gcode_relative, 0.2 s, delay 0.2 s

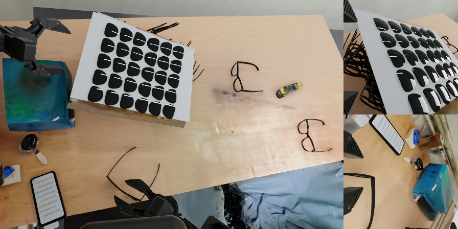R 178 2 88, 45 69 -56, 78 -61 -11, 51. L 608 163 219, 34 -68 -65, -70 28 -66, 108. Camera 161 2 900, 31 -21 -93, -8 -98 19

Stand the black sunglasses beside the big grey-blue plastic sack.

T1 G91 G1 X0.7 Y0.7 Z-8.4 A0.0 B0.0 C0.0 S49.6
